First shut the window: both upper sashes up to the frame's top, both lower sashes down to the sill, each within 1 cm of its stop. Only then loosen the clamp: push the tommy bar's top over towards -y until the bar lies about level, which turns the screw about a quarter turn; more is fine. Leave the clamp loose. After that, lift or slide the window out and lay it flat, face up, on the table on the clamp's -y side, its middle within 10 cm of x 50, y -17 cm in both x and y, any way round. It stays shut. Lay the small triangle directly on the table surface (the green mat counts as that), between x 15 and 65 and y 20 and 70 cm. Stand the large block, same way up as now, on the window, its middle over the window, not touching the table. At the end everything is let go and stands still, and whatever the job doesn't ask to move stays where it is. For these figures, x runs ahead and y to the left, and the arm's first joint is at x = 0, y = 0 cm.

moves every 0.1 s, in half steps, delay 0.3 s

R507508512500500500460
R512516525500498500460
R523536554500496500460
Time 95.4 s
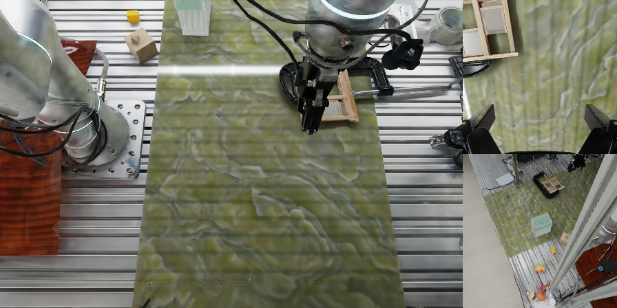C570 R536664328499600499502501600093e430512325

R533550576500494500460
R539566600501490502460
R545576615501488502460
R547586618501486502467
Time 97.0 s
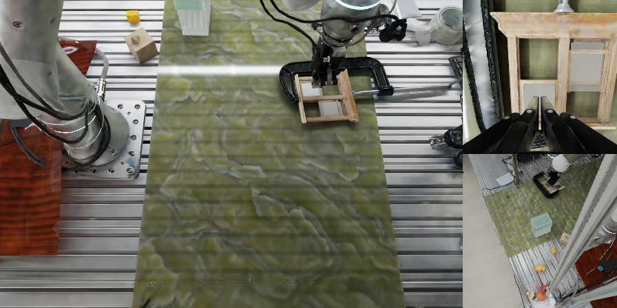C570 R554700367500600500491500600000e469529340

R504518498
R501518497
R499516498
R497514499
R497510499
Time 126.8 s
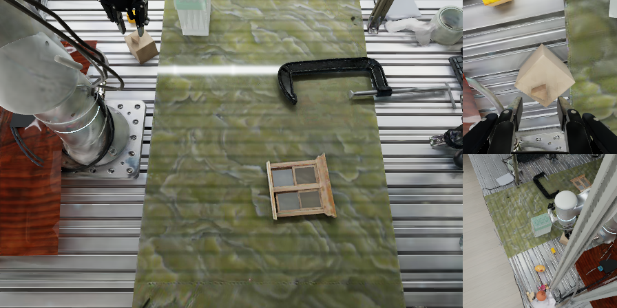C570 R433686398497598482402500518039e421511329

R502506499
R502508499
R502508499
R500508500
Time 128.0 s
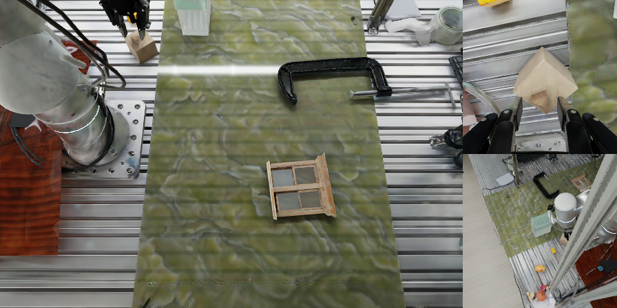C570 R433690398497598482402500518039e425511332

R502506499
R502506499
R502506499
R500506500e519502506
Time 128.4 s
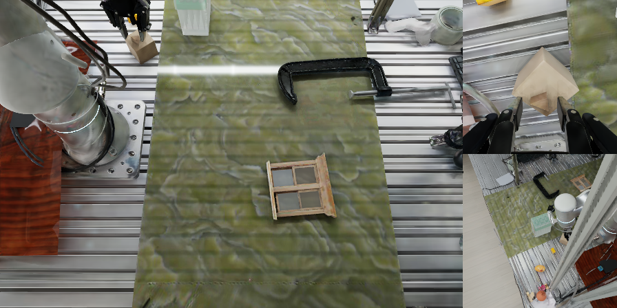C570 R433691398497598482402500518039e426512333

R500506500e516502505
R497504499
hold
hold
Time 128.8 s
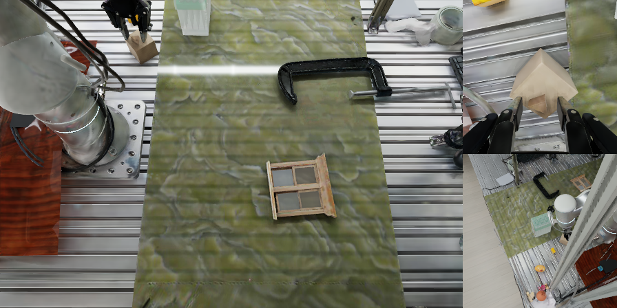C570 R433692398497598482402501518039e428512334

hold
R501500502500502500461
R501500502500502500461
R501500502500500500464
R502500499500500500479
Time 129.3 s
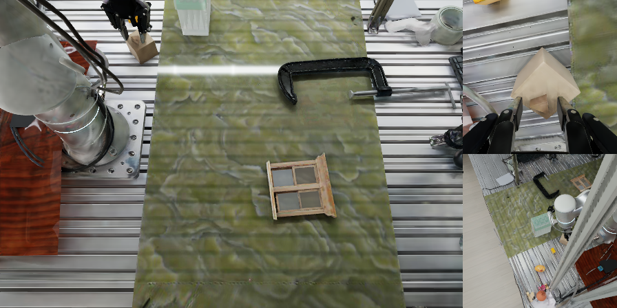C570 R433692398497598482402500518038e429512334

R502500499500500500479
R502500499500500500479
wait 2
R504486500
R509474500
R544468505502502499490
R576468509502504499490
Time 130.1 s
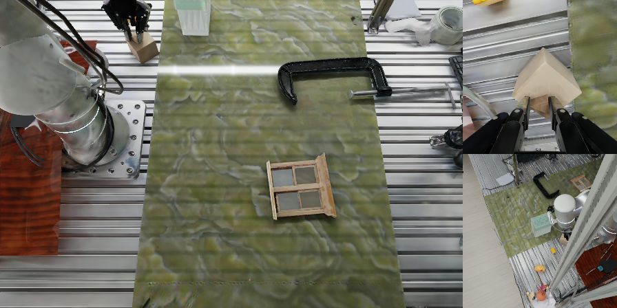C570 R433692398496598481402500518021e428512334

R616476503502514499490
R641484500504522498490
R658492493502528499490
R660498487500530500490
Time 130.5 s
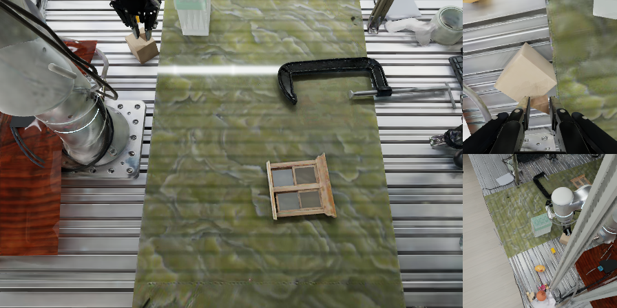C570 R443687397496598481402499518021e425512331

R661504489500530500490
R661508489501530502490
R649524489501528502490
R641538491500526500490
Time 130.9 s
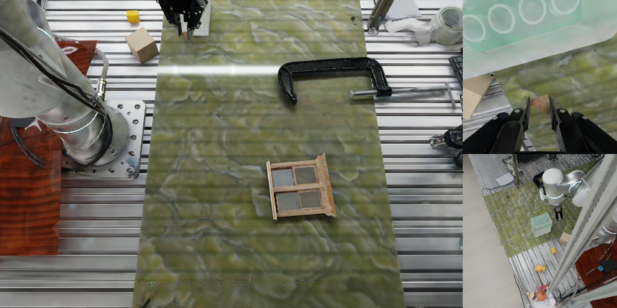C570 R472685396494598482405501533021e433513333

R601560492501518502490
R570574494501514502490
R529578491497508504490
R507576492
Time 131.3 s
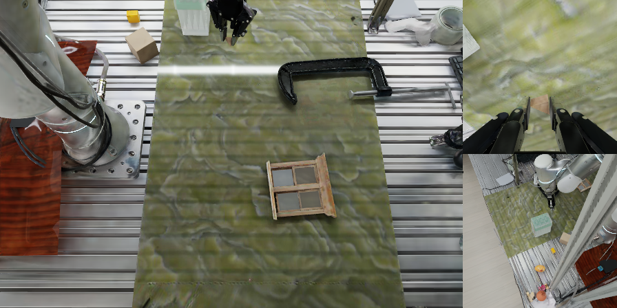C570 R499690394492598484412500548021e448518339

R496556497
R493540495
R495520496
R496508497
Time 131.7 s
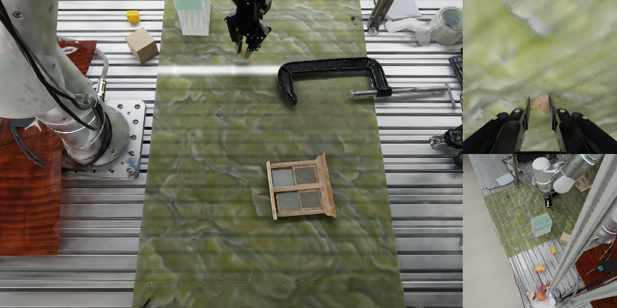C570 R506703394491598485415500552021e461524344

hold
hold
hold
hold
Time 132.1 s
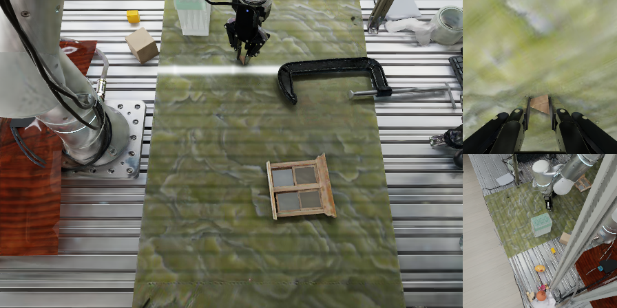C570 R506707393490598484415500552021e464526346

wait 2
R498500501500500500540
R498500501500500500540
R500488500500500500540
R501476502502500499540
R503450505501500497537
R504428503501500497523
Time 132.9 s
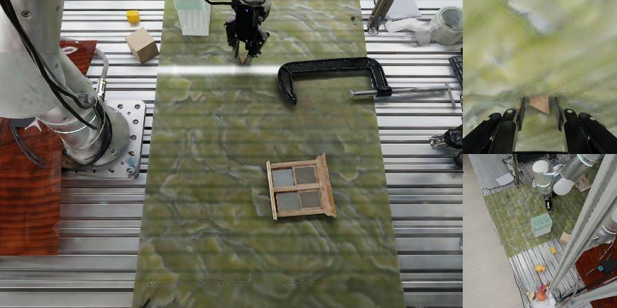C570 R505707393490598484414499552040e463526346

R500396512504500498510
R496372514
R471372523503506494500
R446382527503510494500
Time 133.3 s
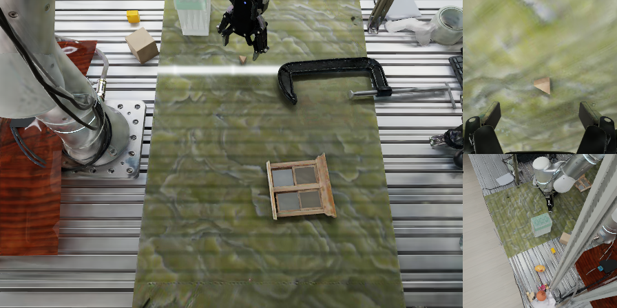C570 R503698391488598483414499552084e456522342

R403414524503512496500
R380438523503516496500
R357468515501516497500
R352484513498516496500
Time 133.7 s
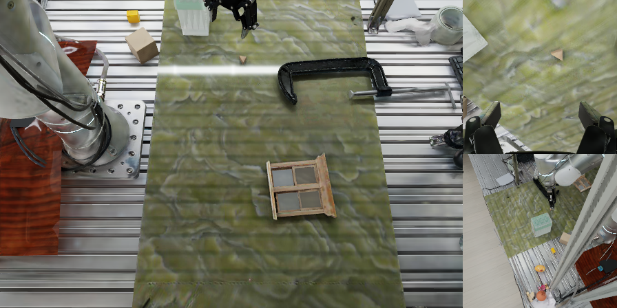C570 R494676394488598484418499558084e438514334

R346500511498514496500
R346508511499514498500
R360528506499510498500
R373544506499508498500
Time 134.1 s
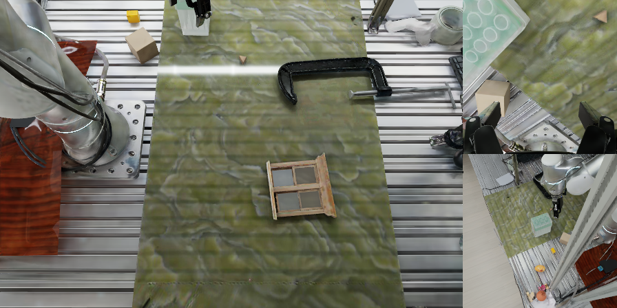C570 R466671397486598487429499571084e420511327

R403566498498504501500
R432580492498500501500
R456574483
R469560476494496506500
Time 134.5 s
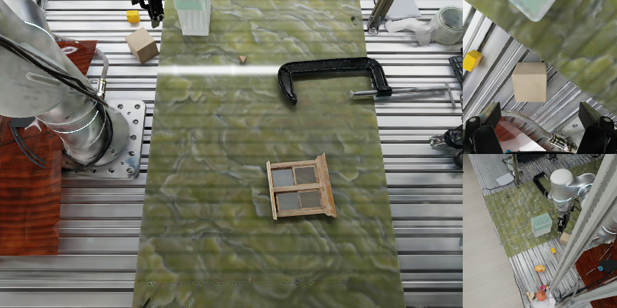C570 R440678402487599490438499579084e415511325

R485532485
R492512490
hold
hold
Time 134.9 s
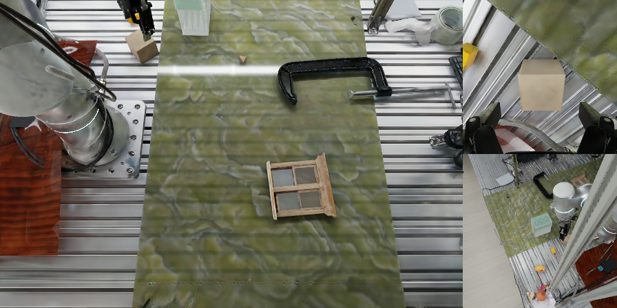C570 R435688401486598489438500578084e424511330

hold
R502514499
R502528499
R497544490
R495552487
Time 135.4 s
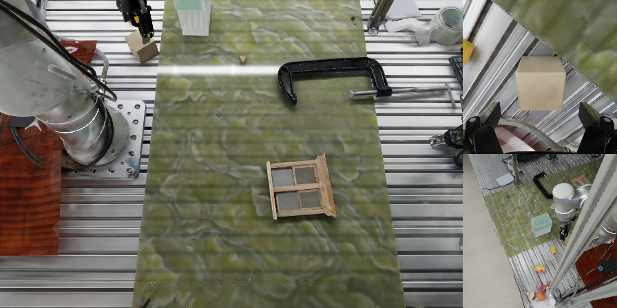C570 R435690401486598489438500578084e427512333

R493544483
R493532483
R497516490
R497506495
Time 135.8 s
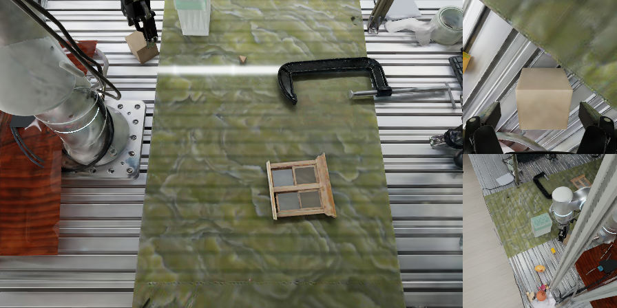C570 R435696401486598490438499578084e434513338

hold
hold
hold
R499502498500500500460
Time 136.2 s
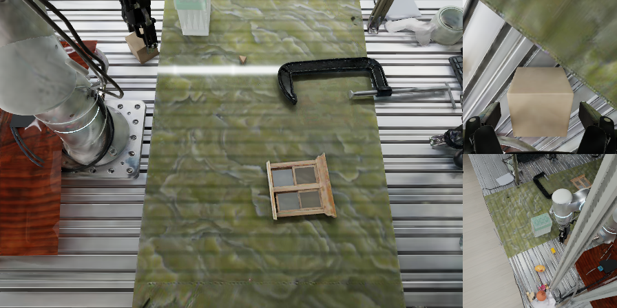C570 R435699400485598488438500578084e437514341

R499502498500500500460
R501502497500500500460
R500500500500500500460
R500500500500500500460
R500500500500500500460
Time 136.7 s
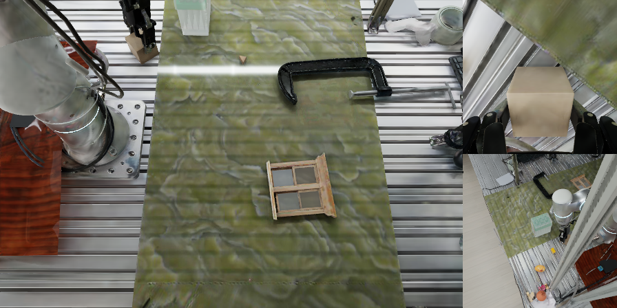C570 R435700400485598488438500578063e437514341

R500500500500500500460
hold
R500484500
R500468500
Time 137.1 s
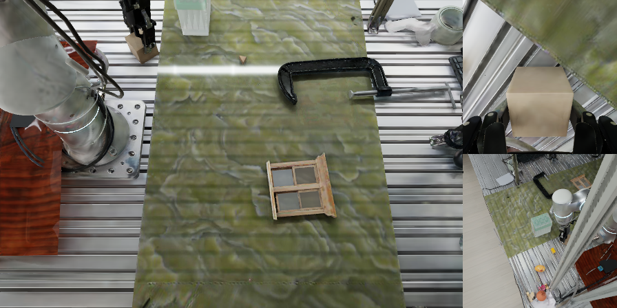C570 R435700400485598489438500578062e437514340

R509436509
R518412515
R547410515506502494490
R573418512508506493490
R608446489506512494490
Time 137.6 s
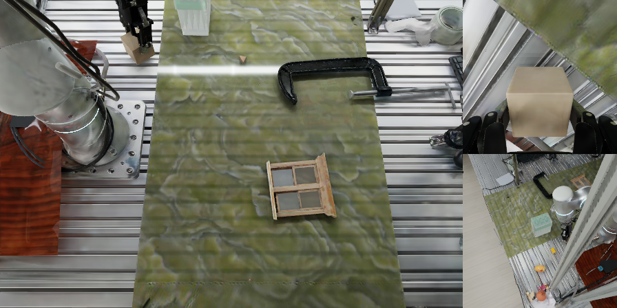C570 R433693396483597485437501578062e429512334

R633468472504516495490
R640488443501522497490
R637496425500524500490
R626500405500526500490
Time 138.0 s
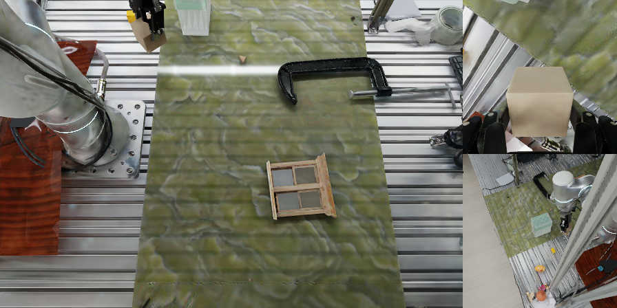C570 R447680394485598488438500579062e415511325

R620500395500528500490
R611498386500528500490
R606498382500528500490
R604500379502528499490
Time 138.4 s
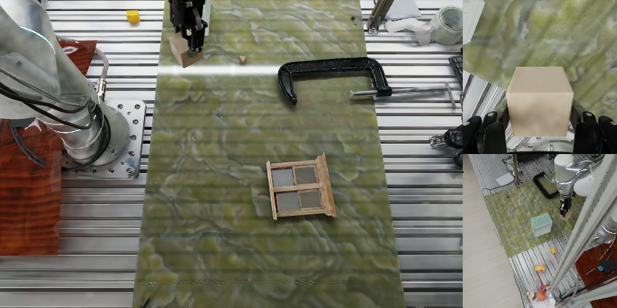C570 R472679379484598490448500586062e417511325

R602500378502528499490
R601500376500528500490
R602498375500528500490
R603500377500528500490
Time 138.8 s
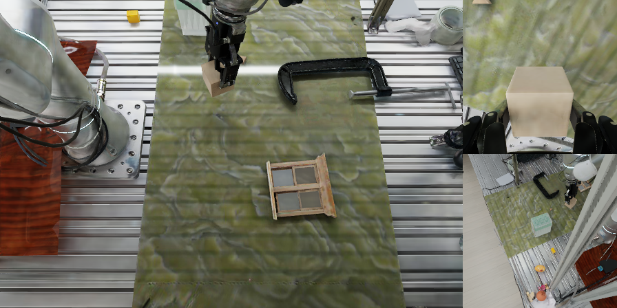C570 R492679357483598493461500592062e421511325

R605500376500526500490
R605500376500522500490
R606500373501522497490
R605508376501520497490
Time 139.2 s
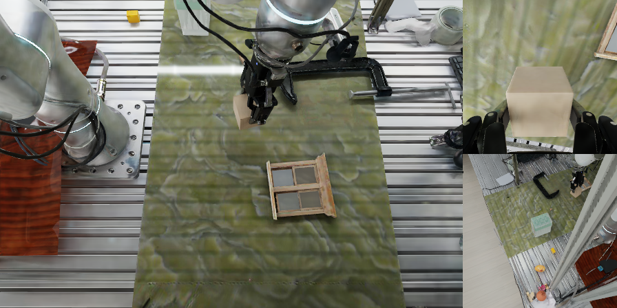C570 R510679335482598496476500597062e432513324

R601518376499518498490
R584536399500514500490
R567548418500508500490
R539560451
